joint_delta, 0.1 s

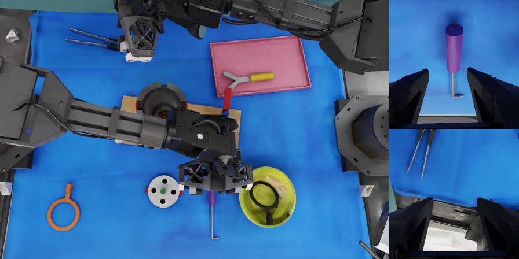R joints -17 38 -38 4 63 152, 175 140 171, 10 47 -88, -97 -14 -18, 42. L joints -7 41 -23 -21 70 -92, -138 -52 50, -34 2 -94, 2 -100 -3, 34. Camera -129 7 668, 21 -3 -98, 1 -100 3

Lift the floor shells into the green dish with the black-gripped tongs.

R481540495519448535501 L503490507497497503500
